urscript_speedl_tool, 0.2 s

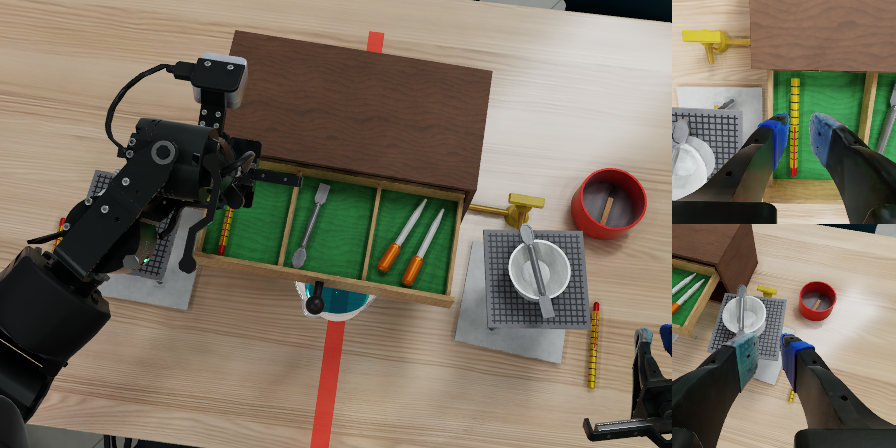R 261 648 119, -9 51 86, 99 0 11, 13. L -108 742 301, 6 94 34, 98 0 -18, 14. Camera 899, 0 95 31, 100 0 0

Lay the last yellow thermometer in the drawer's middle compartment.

speedl(in_tool([0.000, 0.000, 0.000, 0.00, 0.00, 0.00]), a=5) # right
rq_move(220) # right
speedl(in_tool([-0.010, -0.001, 0.048, 0.00, 0.02, 0.00]), a=5) # left
rq_move(220) # left
